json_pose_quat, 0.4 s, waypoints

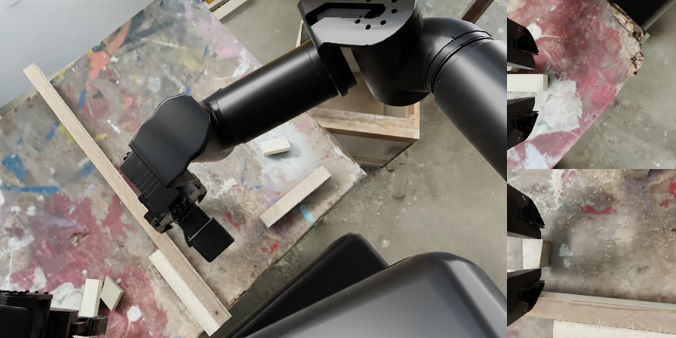R 364 14 23, 0 0 -100, -6 100 0, 35. L 318 264 48, -1 -1 -100, 71 70 -1, 35. Camera 171 3 877, 19 -16 -97, -64 -77 0
{"right": {"position": [0.364, 0.014, 0.023], "rotation": [0.000, 0.029, -1.000, -0.002], "gripper": 0.035}, "left": {"position": [0.318, 0.264, 0.048], "rotation": [0.005, -0.385, -0.923, 0.005], "gripper": 0.035}}

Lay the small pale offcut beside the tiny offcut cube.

{"right": {"position": [0.363, 0.015, 0.022], "rotation": [-0.001, 0.027, -1.000, -0.001], "gripper": 0.050}}
